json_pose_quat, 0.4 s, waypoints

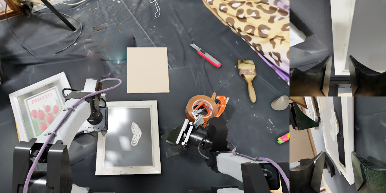R 225 -71 57, 45 80 -40, -8 -41 -91, 51. L 250 201 47, -1 0 -100, 2 -100 0, 32. Camera 64 22 827, 40 -1 -91, -2 -100 0
{"right": {"position": [0.225, -0.071, 0.057], "rotation": [0.521, -0.822, 0.156, -0.172], "gripper": 0.051}, "left": {"position": [0.250, 0.201, 0.047], "rotation": [0.002, -1.000, -0.012, 0.005], "gripper": 0.032}}

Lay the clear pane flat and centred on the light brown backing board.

{"right": {"position": [0.226, -0.059, 0.055], "rotation": [0.517, -0.826, 0.151, -0.167]}, "left": {"position": [0.249, 0.236, 0.036], "rotation": [0.002, -1.000, -0.005, 0.006], "gripper": 0.030}}
